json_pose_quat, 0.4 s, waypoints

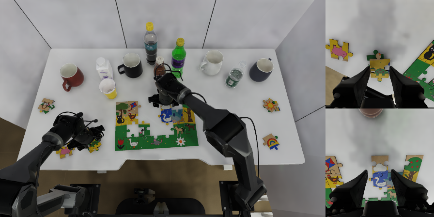R 370 -29 37, 9 0 -100, 5 -100 0, 60. L 204 276 37, 0 0 -100, 54 -84 0, 49. Camera 0 -8 850, 39 -1 -92, -1 -100 0
{"right": {"position": [0.370, -0.029, 0.037], "rotation": [0.001, -0.999, -0.027, -0.044], "gripper": 0.060}, "left": {"position": [0.204, 0.276, 0.037], "rotation": [0.000, -0.959, -0.282, 0.002], "gripper": 0.049}}

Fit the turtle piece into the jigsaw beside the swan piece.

{"right": {"position": [0.367, -0.031, 0.042], "rotation": [-0.001, -0.999, -0.029, -0.041], "gripper": 0.058}, "left": {"position": [0.205, 0.275, 0.040], "rotation": [-0.001, -0.960, -0.281, -0.001], "gripper": 0.042}}
